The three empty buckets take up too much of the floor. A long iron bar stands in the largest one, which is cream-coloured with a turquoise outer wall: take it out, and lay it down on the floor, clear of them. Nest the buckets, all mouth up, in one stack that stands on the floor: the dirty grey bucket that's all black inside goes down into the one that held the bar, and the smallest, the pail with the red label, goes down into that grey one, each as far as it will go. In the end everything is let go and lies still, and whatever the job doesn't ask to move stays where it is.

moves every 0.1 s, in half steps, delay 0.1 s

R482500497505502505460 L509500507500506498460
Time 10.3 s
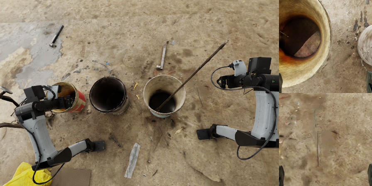C569 R610676332492588547599501515098 L373678306497589545600499509098

R464498495512504512460 L518498517500510498460
R439496491521506521475 L532498529501520496476
R423486488532508529495 L542494541503528494495
R412478491539510536500 L552490546505534493500
R411474497542512541500 L559488550505538491500
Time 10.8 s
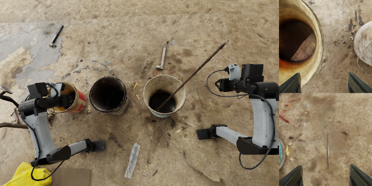C569 R603679329487585551599506515055 L376679309501590543600498502055

R415472503542512545500 L565488552508540489500
R420470508541514547500 L567488553508540489500
R426468509541516549500 L567490551508540489500
R430464510541516549500 L569488551508540489500
R436460508543516549500 L571490551508542489500
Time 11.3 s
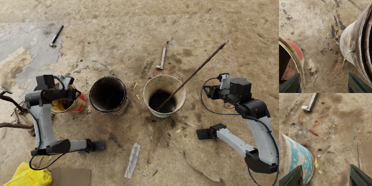C569 R584679323468566567594529517055 L388679320516589543597493477055

R440456511543516551500 L571492549508542489500
R444454510541516553500 L570494547506540489500
R452450511539516550500 L567494541506538489500
R468448513534516544500 L554494531506530489500
R476448512530516539500 L548496519503526490500
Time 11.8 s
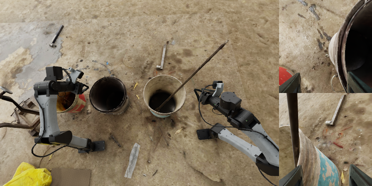C569 R571679320455543578585547523055 L400679330530587539589490455055

R480450509527514536500 L542494517503524490500
R479458505525510532500 L540492516505522491500
R485462504522510530500 L534496513503518492500
R491462505518510525500 L527496506501516492500
R493462503516508525500 L527494508501514492500
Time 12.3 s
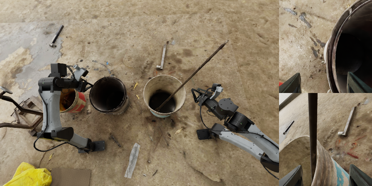C569 R566676320452527584578557526055 L405679334536585537583489445055

R494466501515508522500 L527496508501514492500
R492472497515506522500 L529498507501514494500
R490474497515504522500 L530498505499514494500
R496474499511506518500 L524496504499512494500
R502472502510506516500 L516496498499508494500
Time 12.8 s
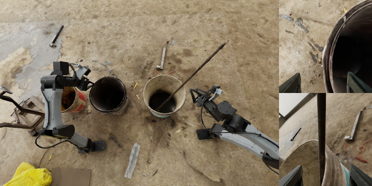C569 R563675319452519586574562528055 L409679337539584536579489440055

R504472503508504513500 L513498494499506494500
R504478503506504511500 L513498494499506494500
R502480500505502509500 L511498494499504494500
R502482500505502507500 L511498494497504495500
R502486500505502507500 L509500493497504495500
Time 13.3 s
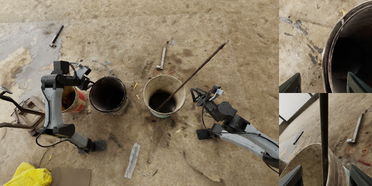C569 R563673319452515587572564528055 L409679337541584536578488439055

R502488500503502505500 L507500495
R500494500 L505500497
L502500500
hold
hold
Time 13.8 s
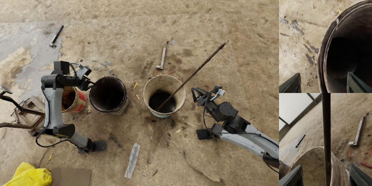C569 R564672319453512587570565529055 L410679336543584534577486438055

hold
hold
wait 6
R490504515 L505514507
R479508529500502498500 L508530511
R470512548 L513552518502498500500
